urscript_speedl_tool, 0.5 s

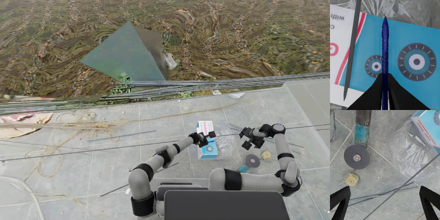R 512 1061 478, -1 100 -1, -73 0 68, 89. L 284 1268 568, 49 86 12, 23 1 -97, 7. Camera 1405, -1 82 57, 100 2 0

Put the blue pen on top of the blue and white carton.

speedl(in_tool([0.000, 0.000, 0.000, 0.00, 0.00, 0.00]), a=5) # right
rq_move(2) # right
speedl(in_tool([0.001, 0.000, 0.020, -0.01, -0.01, 0.01]), a=5) # left
rq_move(255) # left
